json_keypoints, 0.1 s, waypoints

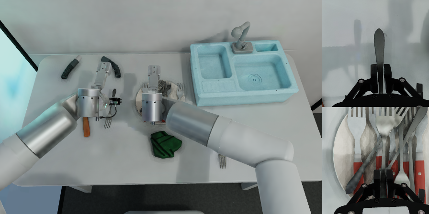R 567 45 62, 53 2 -85, 2 -100 -1, 8. L 571 212 70, 52 -3 -85, -6 -100 0, 9. Camera 145 8 851, 45 1 -89, 2 -100 0
{"right": {"points": [503.5, 42.7, 163.7, 566.8, 59.5, 62.2, 567.4, 31.3, 61.8]}, "left": {"points": [508.6, 215.6, 172.6, 570.6, 197.4, 70.5, 572.2, 226.0, 70.4]}}

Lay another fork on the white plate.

{"right": {"points": [503.1, 41.1, 153.0, 565.6, 64.2, 51.1, 566.8, 22.8, 50.9]}, "left": {"points": [507.8, 215.8, 171.6, 570.4, 201.8, 69.8, 571.6, 221.7, 69.7]}}
